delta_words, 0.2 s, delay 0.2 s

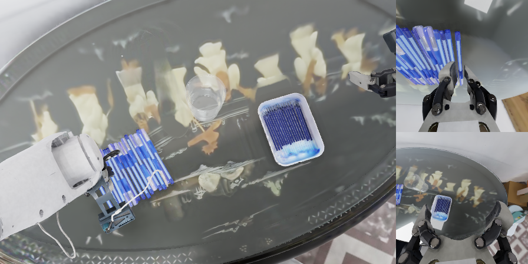R 328 757 366, -39 57 73, 88 -2 48, 126. L -223 1014 175, 0 100 0, -87 0 -50, 15. Camera 1029, 0 96 28, 100 0 0

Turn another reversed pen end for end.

L up 15 away 3 tipaway 0 open 7
